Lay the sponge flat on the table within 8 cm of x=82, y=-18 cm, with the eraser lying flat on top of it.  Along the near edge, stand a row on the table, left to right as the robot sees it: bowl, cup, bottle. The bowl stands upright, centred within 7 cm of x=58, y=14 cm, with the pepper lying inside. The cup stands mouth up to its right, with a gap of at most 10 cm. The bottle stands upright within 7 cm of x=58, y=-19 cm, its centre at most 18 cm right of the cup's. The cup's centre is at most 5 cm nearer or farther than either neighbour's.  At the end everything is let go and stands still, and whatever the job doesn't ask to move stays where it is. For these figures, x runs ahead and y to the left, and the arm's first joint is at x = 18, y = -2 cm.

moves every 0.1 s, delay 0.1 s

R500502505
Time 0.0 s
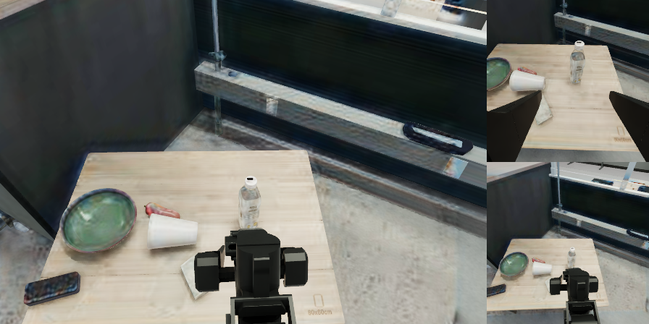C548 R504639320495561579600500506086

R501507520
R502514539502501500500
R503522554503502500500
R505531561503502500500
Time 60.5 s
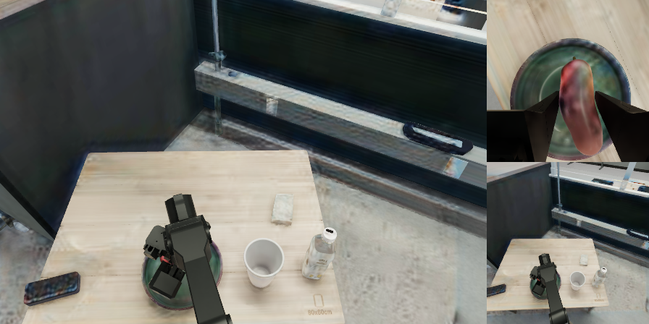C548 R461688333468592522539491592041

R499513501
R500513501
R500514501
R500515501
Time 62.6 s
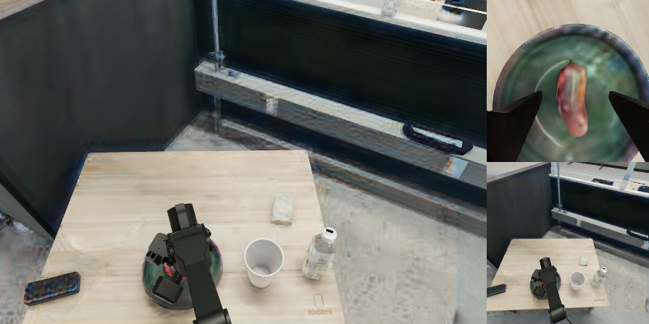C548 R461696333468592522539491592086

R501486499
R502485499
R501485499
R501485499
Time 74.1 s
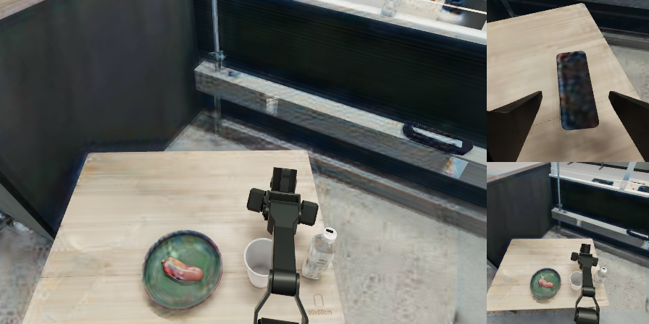C548 R533692378518577561596500472086

R497488491
R499494494
R499498498
hold
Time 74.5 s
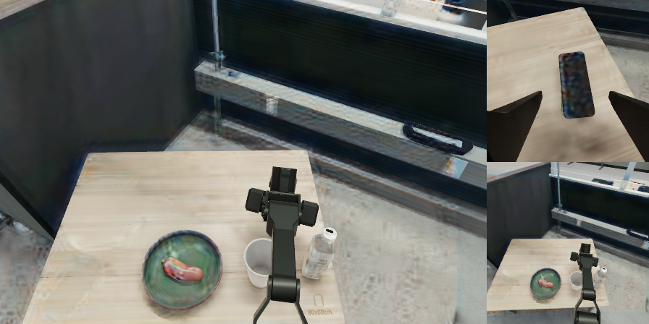C548 R532689376518577561596500472086

hold
hold
hold
hold
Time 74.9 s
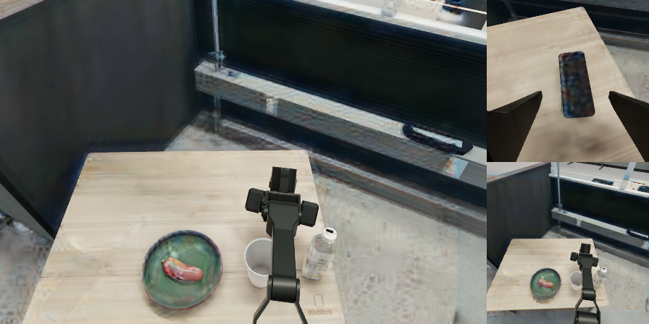C548 R532689376518577561596500472086

hold
hold
hold
hold
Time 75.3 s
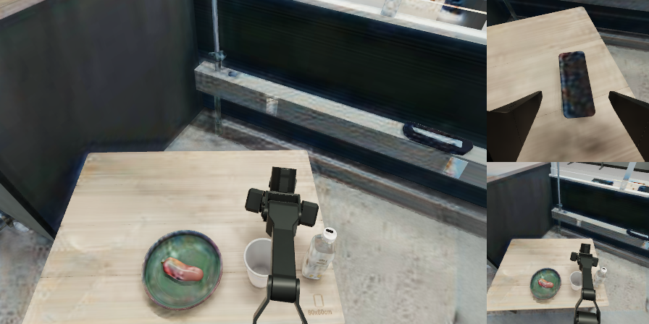C548 R532689376518577561596500472086

hold
hold
hold
hold
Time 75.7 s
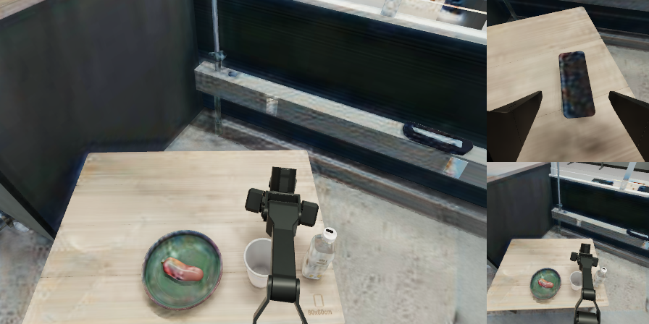C548 R532689376518577561596500472086

done
